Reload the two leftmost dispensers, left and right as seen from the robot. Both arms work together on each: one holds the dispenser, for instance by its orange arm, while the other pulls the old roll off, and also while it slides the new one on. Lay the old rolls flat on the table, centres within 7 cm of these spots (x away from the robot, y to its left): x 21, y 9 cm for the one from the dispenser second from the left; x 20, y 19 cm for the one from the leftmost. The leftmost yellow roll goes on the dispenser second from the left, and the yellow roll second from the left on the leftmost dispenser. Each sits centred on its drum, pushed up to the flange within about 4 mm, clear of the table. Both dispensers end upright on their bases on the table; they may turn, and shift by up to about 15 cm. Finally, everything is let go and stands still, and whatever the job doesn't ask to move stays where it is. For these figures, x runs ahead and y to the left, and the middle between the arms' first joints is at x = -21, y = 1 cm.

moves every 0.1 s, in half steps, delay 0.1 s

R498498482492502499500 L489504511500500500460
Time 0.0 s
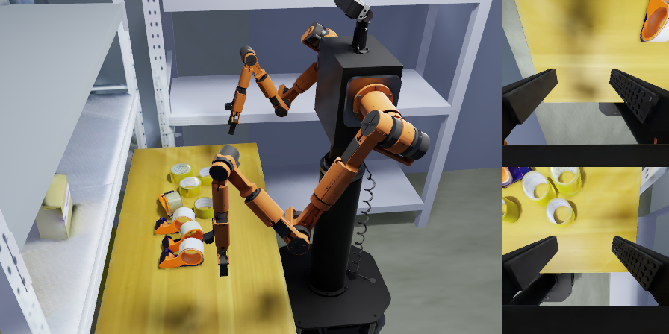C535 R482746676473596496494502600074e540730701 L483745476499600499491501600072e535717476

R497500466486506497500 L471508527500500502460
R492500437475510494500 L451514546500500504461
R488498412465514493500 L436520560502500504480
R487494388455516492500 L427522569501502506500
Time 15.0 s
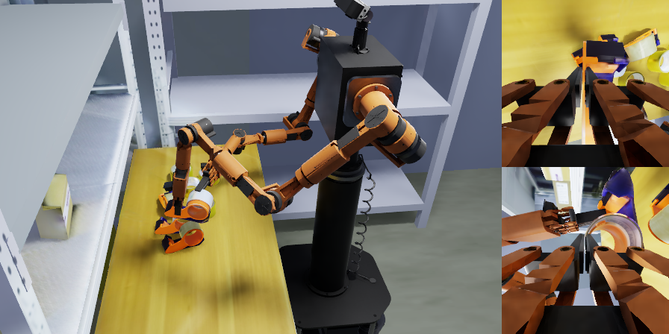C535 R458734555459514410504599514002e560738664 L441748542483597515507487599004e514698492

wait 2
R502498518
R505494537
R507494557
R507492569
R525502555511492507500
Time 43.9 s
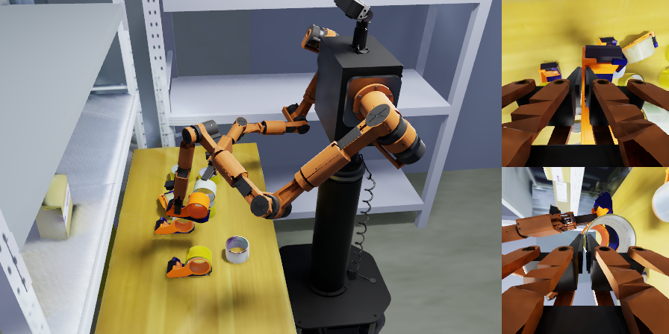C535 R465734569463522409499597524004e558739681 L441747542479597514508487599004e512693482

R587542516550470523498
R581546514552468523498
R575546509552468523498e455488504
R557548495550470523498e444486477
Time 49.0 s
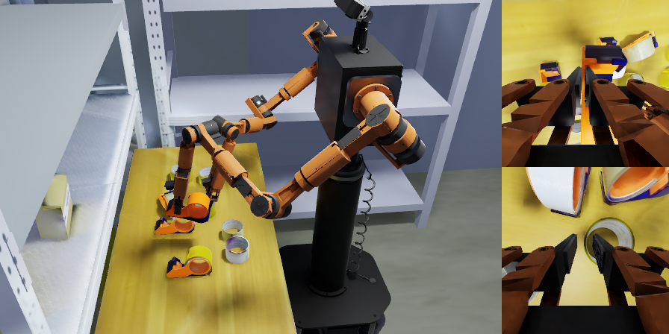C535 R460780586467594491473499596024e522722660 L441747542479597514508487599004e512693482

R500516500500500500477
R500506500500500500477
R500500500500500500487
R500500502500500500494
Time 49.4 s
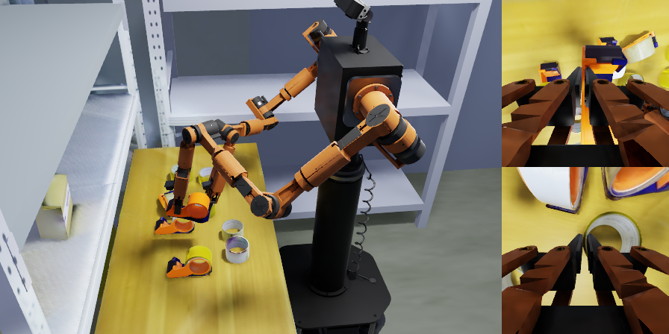C535 R460783586467594491473499596007e523723660 L441747542479597514508487599004e512693482

R500500502500500500494
R500500500500500500494
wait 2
R500480500
R500462500498502500494
R500430500496502500494
R500402500494502501494
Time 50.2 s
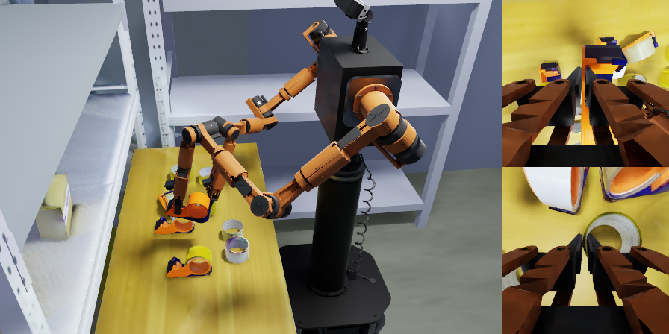C535 R461780587467594492473499596007e522722660 L441747542479597514508487599004e512693482

R499388494482504500494
R499386490472506497494
R497408488456512498494
R500428482444516497494
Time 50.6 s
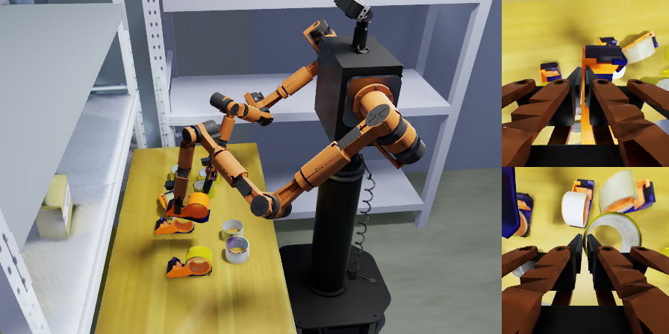C535 R460754585467591476477517596007e519720663 L441747542479597514508487599004e512693482

R502442484440516494494
R500440480440516496494
R502442482440516496494e584548522
R502442482440516494494e591546511
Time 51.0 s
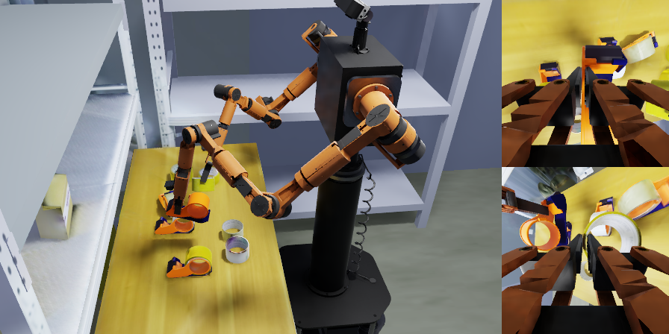C535 R460741581465575444489557582007e530728671 L441747542479597514508487599004e512693482

R502444482440516494494
R502446480442514496494
R500466462454512496494
R497484443464510497494
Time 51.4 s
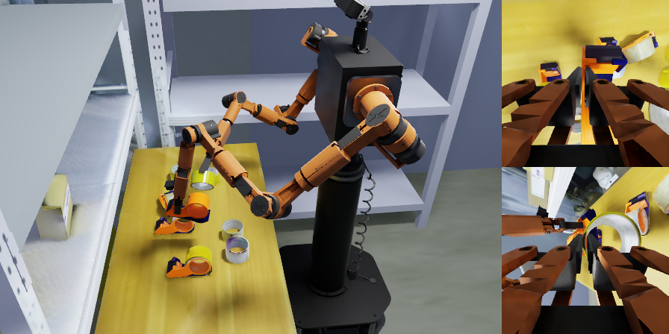C535 R460729576459547422498586552007e548736671 L441747542479597514508487599004e512693482

R499494444478506498494
R501504452486504499494
R501504472494502499494
R501500492
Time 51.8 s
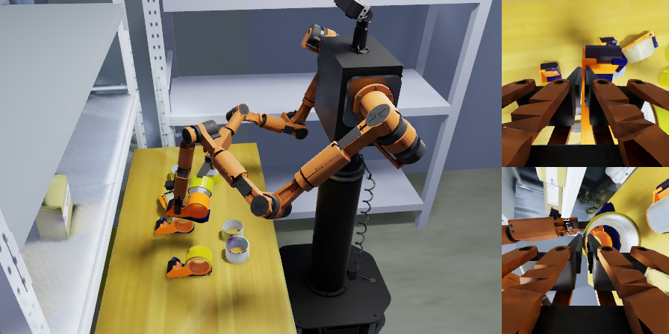C535 R460728565456535417501592538007e556738665 L441747542479597514508487599004e512693482

hold
hold
hold
R499496492500498500494
R500492484
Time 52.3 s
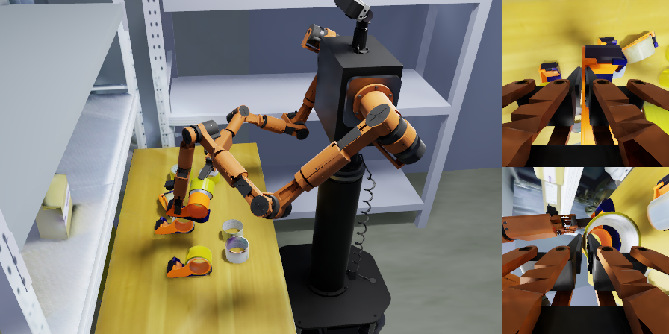C535 R460728565457535417501592538007e556738664 L441747542479597514508487599004e512693482

R500494482
R500500482
R499508488
R498512496
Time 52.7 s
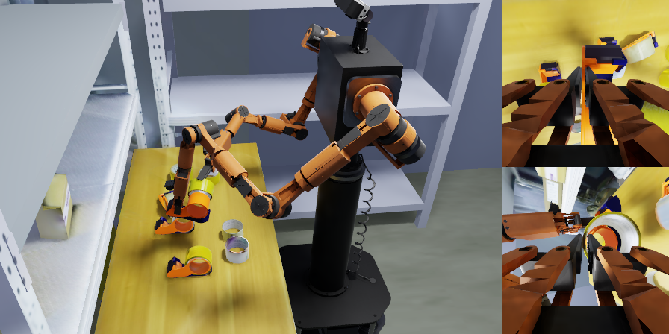C535 R460728561457535417501592538007e555737662 L441747542479597514508487599004e512693482

R498516500
R498516500
R500510496
R501504494
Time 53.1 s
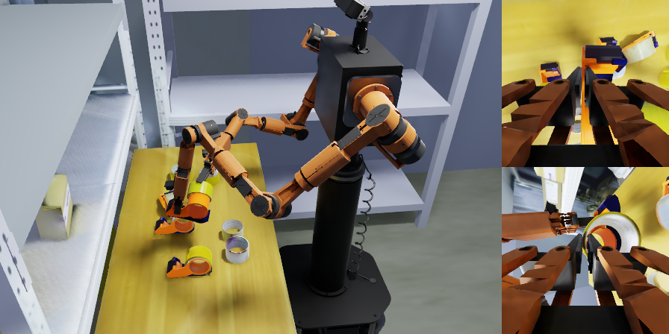C535 R459729561457534417501593537007e556737662 L441747542479597514508487599004e512693482

R501504492498498500494
R501504492496498500494
R500504496490500501494
R500504496486498501494
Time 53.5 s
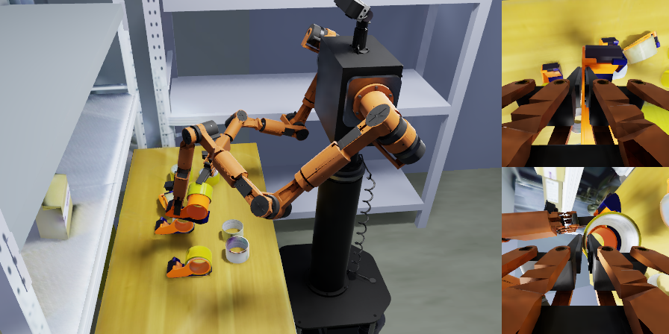C535 R459730559457532415500594535007e556737662 L440747541479597514508488599004e512693482

R500506498482498500494
R498504500480498500494
R496504496480498500494
R497502492480498500494
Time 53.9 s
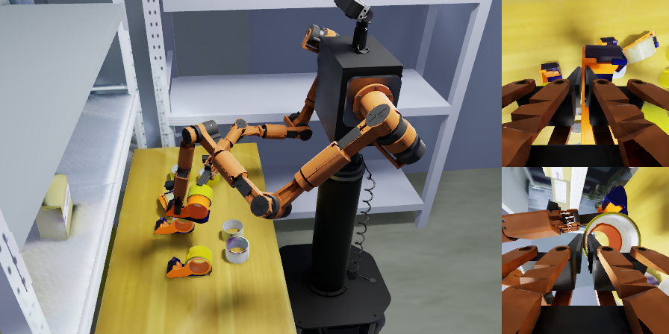C535 R459731558459520411498597523007e560738663 L441747542479597514508488599004e512693482

R498500482486500499494
R496500476492500499494
R500500484
R500498496
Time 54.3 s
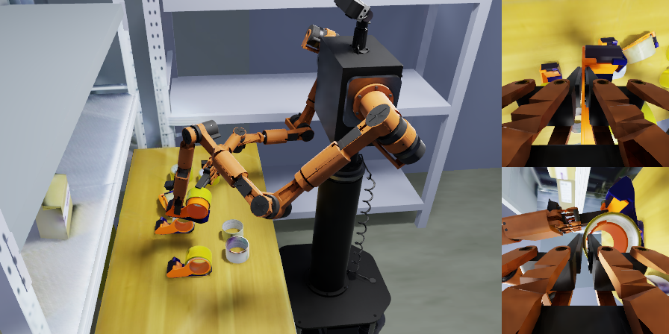C535 R458732556459513410499599515007e561738662 L440747542479597514508488599004e512693482

hold
hold
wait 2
R500500498500500500540
R500500500500500500540
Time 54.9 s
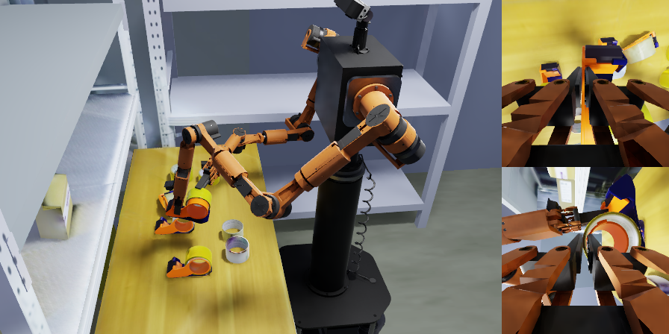C535 R458732555459513410499599514009e561738661 L440747542479597514508488599004e512693482

R500498516500500500540
R503496532500500500540
R505506531499502488527
R508514521498504478517
